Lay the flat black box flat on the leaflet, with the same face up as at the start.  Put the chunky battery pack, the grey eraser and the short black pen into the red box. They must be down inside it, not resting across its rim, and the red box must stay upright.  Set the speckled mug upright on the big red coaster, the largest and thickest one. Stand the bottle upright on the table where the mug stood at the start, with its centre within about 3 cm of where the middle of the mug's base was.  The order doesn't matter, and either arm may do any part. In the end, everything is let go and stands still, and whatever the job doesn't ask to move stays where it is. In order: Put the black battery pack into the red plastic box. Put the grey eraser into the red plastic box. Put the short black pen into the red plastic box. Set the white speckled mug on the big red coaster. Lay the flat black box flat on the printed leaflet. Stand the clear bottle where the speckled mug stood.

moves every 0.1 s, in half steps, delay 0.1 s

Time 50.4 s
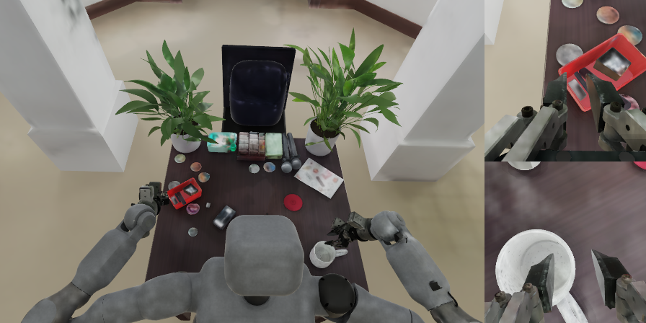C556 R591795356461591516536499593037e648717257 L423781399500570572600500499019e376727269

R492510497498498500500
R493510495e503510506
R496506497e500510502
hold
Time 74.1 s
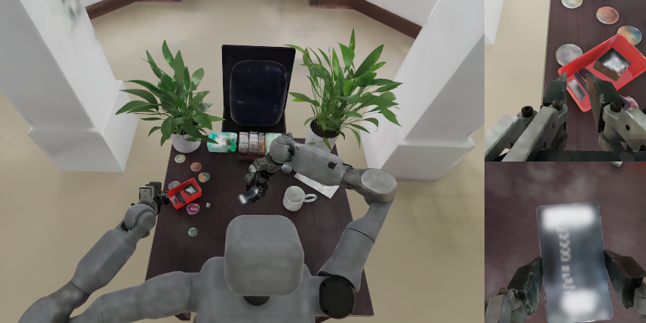C556 R513792402464591481452499588056e612703362 L423781399500570571600500499019e376725269

R528490519502510502490
R526490519502510502490
R524490515502508500490
R522490513502508500490
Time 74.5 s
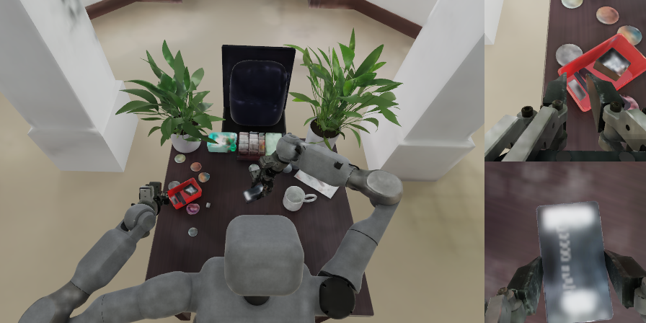C556 R518791405463591484457498590056e615702359 L423781399500570571600500499019e376725269

R524490515502508500490
R526492517500508502490
R526492517500508502490
R524494517500508500490
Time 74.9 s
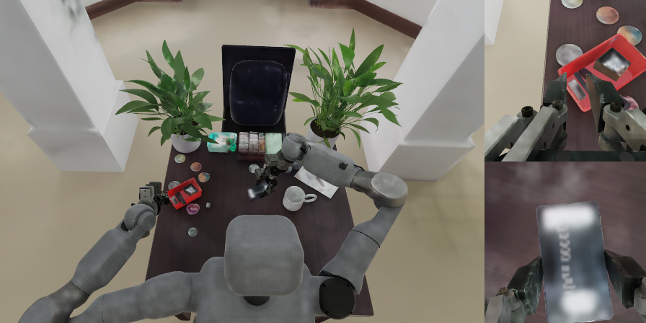C556 R523791408462591486463498593056e618702357 L423781399500570571600500499019e376725269

R524494515502508500490
R524492517502510500490
R528492517502510502490
R526494517500508502490
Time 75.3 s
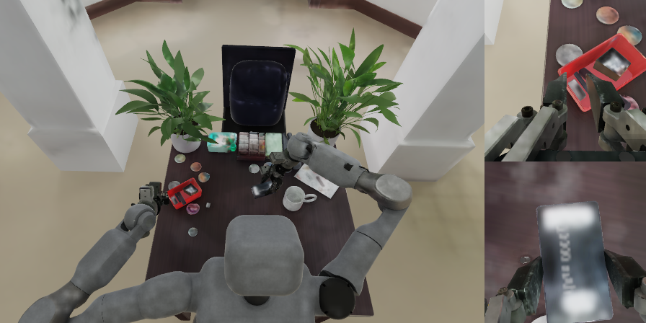C556 R528791410461591489469498595056e621702355 L423781399500570571600500499019e376725269

R524494515500508500490e511492489
R522494515502508500490e509490489
R526494517502508500490
R528494517502510502490
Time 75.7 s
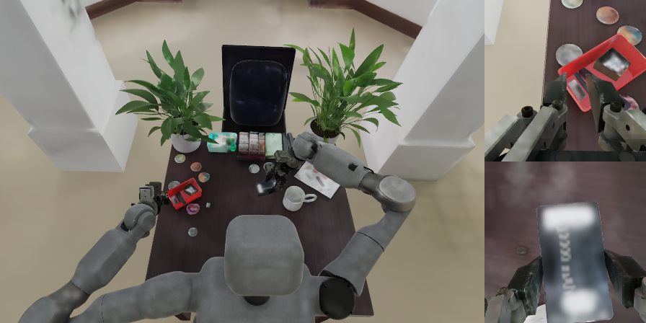C556 R533791413461592491474498596056e623701353 L423781399500570571600500499019e376725269

R526494517500510502490
R524494517500508500490
R524496515500508500490
R526496517502508500490
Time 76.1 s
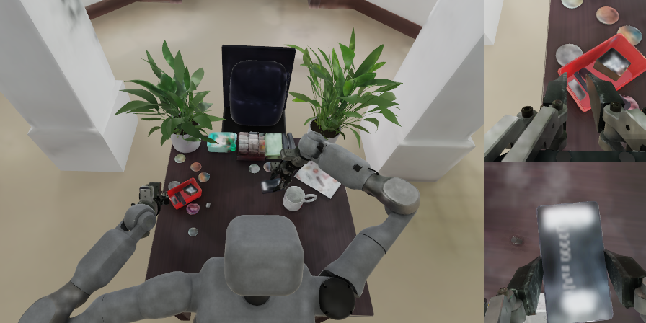C556 R538791415460591493479499598056e625702351 L423781399500570571600500499019e376725269

R528496519502510500490
R526494519502510500490
R524494517502508502490
R524496517502508502490
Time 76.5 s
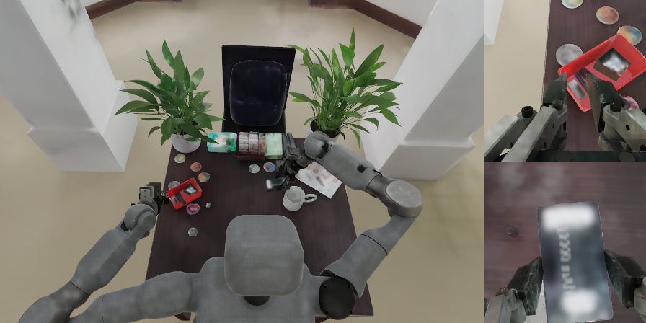C556 R544791418460592496485498599056e627702349 L423781399500570571600500499019e376725269

R526496519502508502490
R526498519500510500490
R526500519500510500490
R524500515500508500490
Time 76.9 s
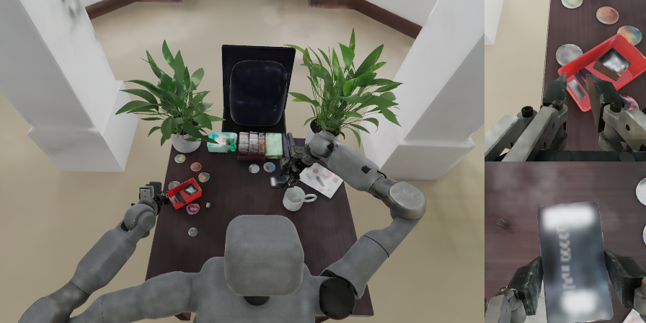C556 R549792421460592498491498600056e629703348 L423781399500570571600500499019e376725269

R524500515500508502490
R526498515502510502490
R528500517502510500490
R526500515500508500490
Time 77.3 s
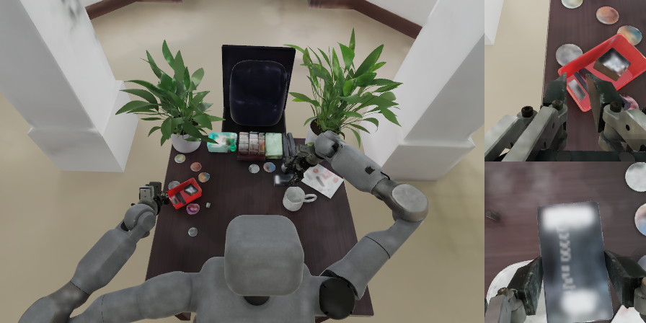C556 R554793424460591501497498600056e630703346 L423781399500570571600500499019e376725269

R522500515500508500490
R526500515500508500490
R526500515500508500490
R528500517502510502490
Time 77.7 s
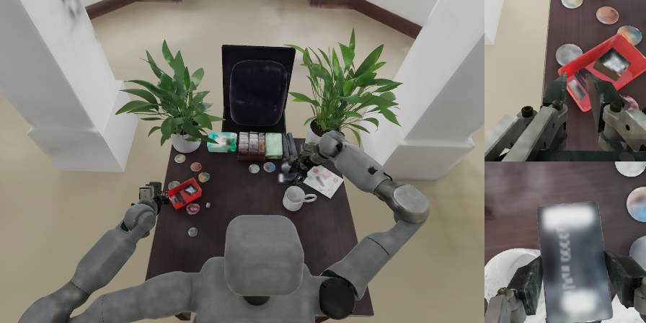C556 R559793426460592502502498600056e631704345 L423781399500570571600500499019e376725269

R526502517502510502490
R526502515500508500490
R524502515500508500490
R524502515500510500490
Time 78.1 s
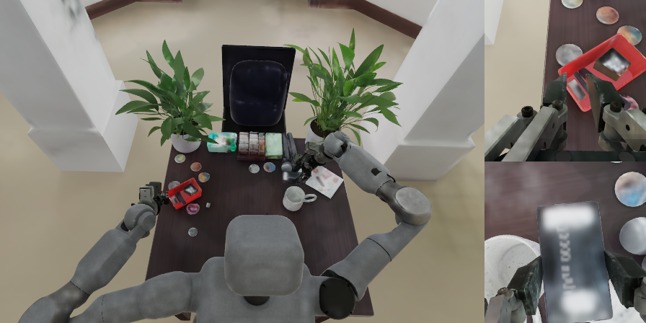C556 R563794429460592505507498600056e632705344 L423781399500570571600500499019e376725269

R526504515500510502490
R528502517502508502490
R526502515502508500490
R524502515500508500490
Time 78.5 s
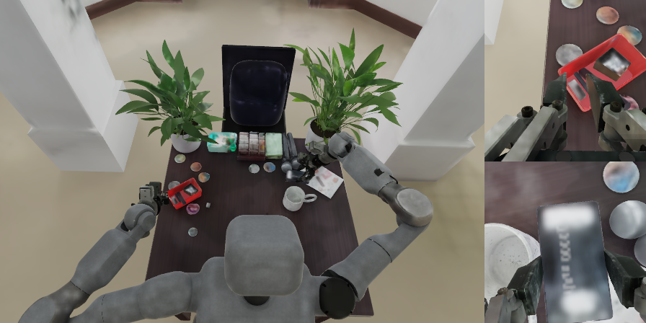C556 R569796431460591508514498599056e633706343 L423781399500570571600500499019e376725269

R524504515500508500490
R526504517500510500490
R526504517502510500490
R526504515502508502490
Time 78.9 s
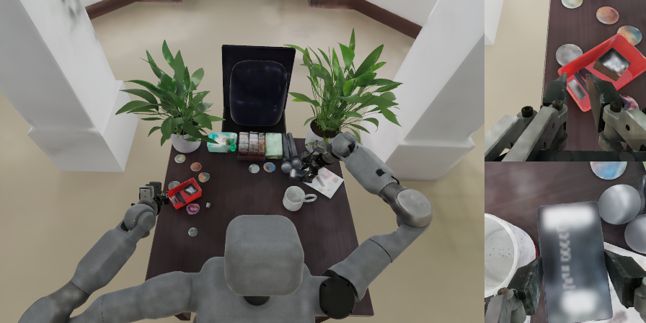C556 R573797434461592510520498598056e634706343 L423781399500570571600500499019e376725269

R526504513500508502490
R526506515500510500490e500496500
R526506517500510500490
R526504517502508500490
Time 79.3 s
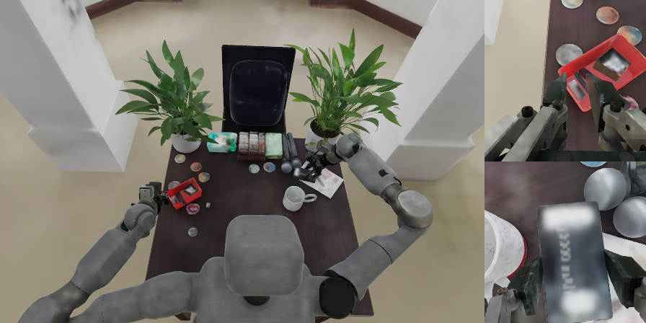C556 R579800436461592512526499597056e634707343 L423781399500570571600500499019e376725269

R522500517502508500490
R522504513500508500490
R524506515500508500490
R526510517502510500490
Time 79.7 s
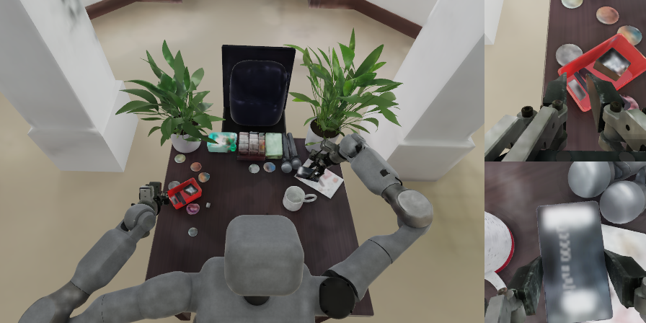C556 R583801439462592514531498595056e634708343 L423781399500570571600500499019e376725269

R524510517502510500490
R522506513500508502490
R522506513500508502490
R522508515500508500490
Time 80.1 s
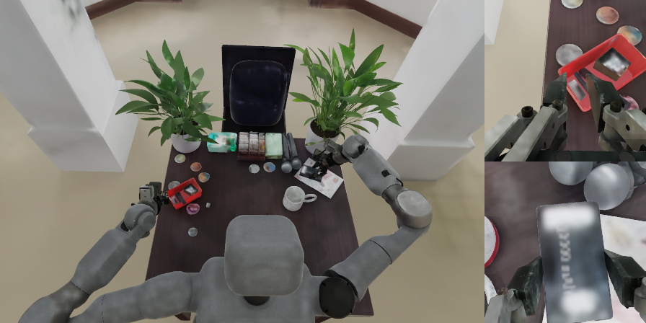C556 R588804441463591516536498593056e634709343 L423781399500570571600500499019e376725269

R522510515502508500490
R522510517502510500490
R520510514500508502490
R520510514500508502490
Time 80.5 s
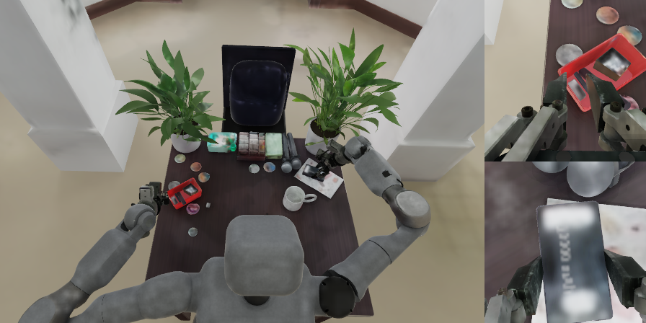C556 R592807444464592518542498591056e634710343 L423781399500570571600500499019e376725269

R516510512502506502490
R512510513502506500490
R511510511
R511508511500506500490
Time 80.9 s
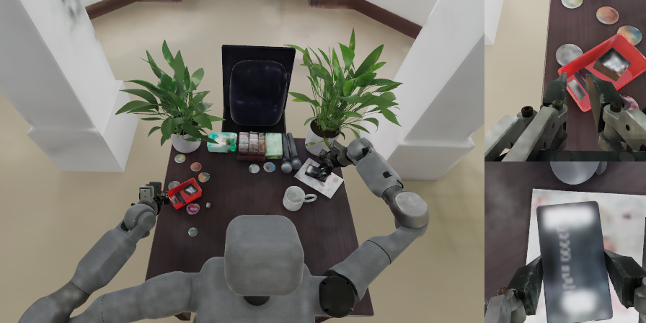C556 R595810445465592520545498589056e634712343 L423781399500570571600500499019e376725269

R507506511
R505504509502504502490
R501504508
R501506506e497496504
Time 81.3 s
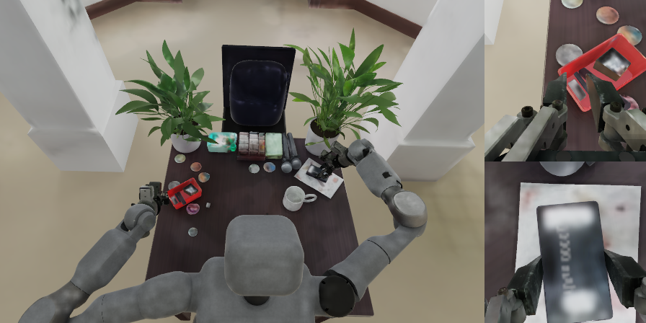C556 R598812446466592521548498588056e634713344 L423781399500570571600500499019e376725269

R500506504e495496507
R503506506
R501502506
R499504506
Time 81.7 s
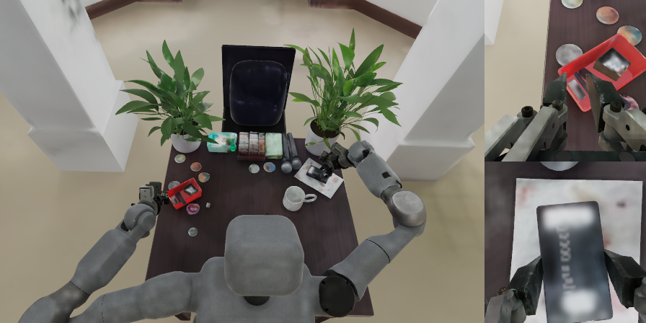C556 R598814446465591521548498588056e633713345 L423781399500570571600500499019e376725269

R498506504
R498506504
R498506504
R499506506
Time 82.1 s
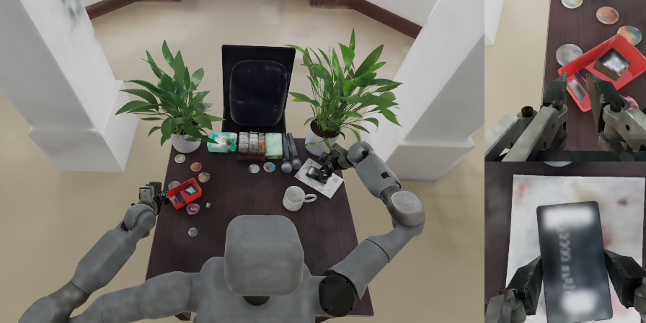C556 R598816446465591521548498588056e633714345 L423781399500570571600500499019e376725269

R498506504
R498504504
R498504504
R499502506
